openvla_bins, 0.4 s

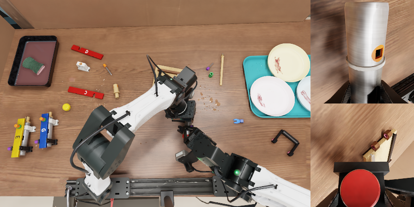R 127 102 703, -34 -44 83, -69 -49 -54, 42. L 126 63 726, 45 51 73, 86 -4 -50, 27. Camera 795, -3 -32 -95

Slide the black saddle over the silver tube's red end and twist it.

127 127 127 119 162 110 0 129 128 127 137 93 145 0
